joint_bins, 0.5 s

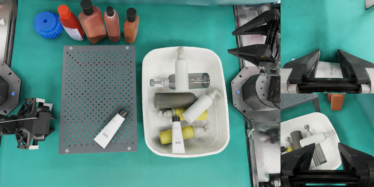R joints -18 -59 48 -3 54 3, 79 -261 276, 27 68 -68, 94 -35 1, 45. L joints -40 -11 69 48 18 -81, -107 262 14, -2 -40 -92, -100 5 0, 33. Camera -127 -8 691, 18 -5 -98, 0 -100 5

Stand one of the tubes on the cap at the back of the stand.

128 128 128 128 128 128 177 126 101 123 79 154 178 125
